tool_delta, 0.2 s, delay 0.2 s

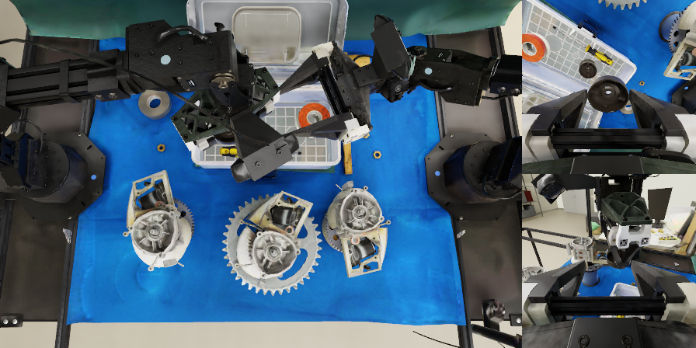R 47 498 205, -94 4 -34, -34 -3 94, 63. L -54 533 190, -6 100 -1, -85 -5 -53, 54. Camera 784, 0 98 21, 100 0 0

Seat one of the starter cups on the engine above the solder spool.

R507519529518495503500 L507512471504502502459
